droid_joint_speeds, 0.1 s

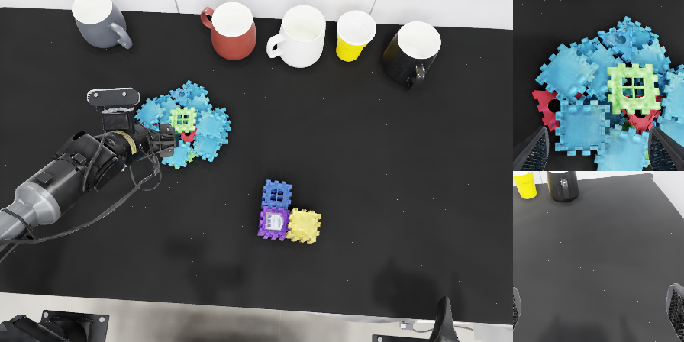R joints -4 -2 -30 -6 64 6, 97 -330 201, 89 -13 -44, -15 -99 -1, 100. L joints -24 91 -54 15 27 -38, 366 184 73, 52 -10 -85, 4 -99 14, 69. Camera 98 -28 798, 28 2 -96, 8 -100 0

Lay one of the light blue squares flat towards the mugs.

[0.00, 0.00, 0.00, 0.00, 0.00, 0.00, 0.00, 0.01, -0.01, 0.00, -0.01, 0.00, 0.02, 0.31]
